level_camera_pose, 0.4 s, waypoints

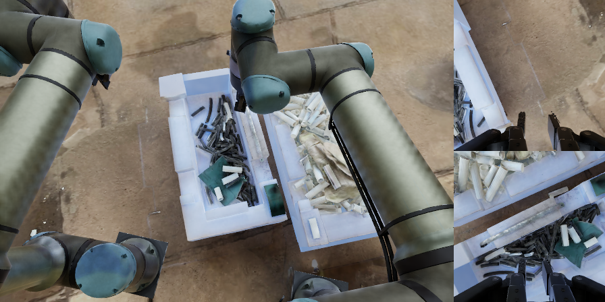R 44 656 375, 0 100 0, -22 0 -98, 22. L -339 601 414, 0 100 0, -97 0 22, 30. Camera 1056, 0 94 34, 100 0 0
R511664344500600500478500402022 L415650353500600500403500522030

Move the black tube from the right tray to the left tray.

done
